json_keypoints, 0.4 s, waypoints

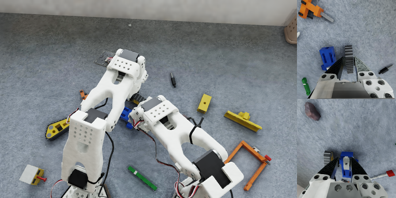R 167 12 38, 18 13 -97, -86 50 -9, 14. L 249 27 40, 1 -1 -100, 88 -48 1, 15. Camera -2 0 553, 41 -1 -91, 3 -100 3
{"right": {"points": [145.1, -3.7, 155.3, 181.5, 3.4, 40.0, 152.5, 20.3, 36.8]}, "left": {"points": [248.2, 27.5, 159.8, 264.7, 18.1, 40.0, 233.6, 35.1, 39.6]}}

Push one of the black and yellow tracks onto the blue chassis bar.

{"right": {"points": [145.5, -3.4, 155.4, 175.6, 6.8, 39.3, 158.4, 16.9, 37.4]}, "left": {"points": [243.3, 31.4, 160.8, 254.4, 25.3, 41.1, 236.9, 34.9, 40.6]}}
